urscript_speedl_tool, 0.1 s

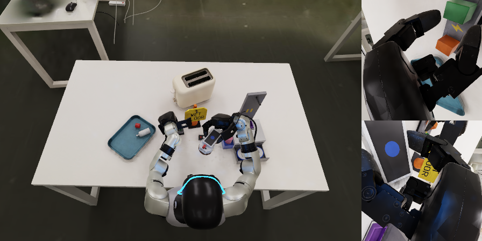R 141 864 406, -27 84 -46, -88 -1 48, 46, tips 3 56 133, 1 112 129, -40 45 61. L -21 980 528, 36 93 3, 18 -4 -98, 40, tips -4 -61 132, -5 -108 134, -41 -42 56. Camera 1046, 0 87 50, 100 0 0

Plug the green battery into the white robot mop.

speedl(in_tool([0.000, 0.000, 0.000, 0.00, 0.00, 0.00]), a=5) # right
rq_move(255) # right
set_thumb([0.000, 0.000, 0.000]) # right
set_index([0.000, 0.000, 0.000]) # right
set_middle([0.000, 0.000, 0.000]) # right
speedl(in_tool([0.024, -0.005, 0.006, 0.05, -0.21, 0.02]), a=5) # left
rq_move(128) # left
set_thumb([0.000, 0.000, 0.000]) # left
set_index([0.000, 0.000, 0.000]) # left
set_middle([0.000, 0.000, 0.000]) # left
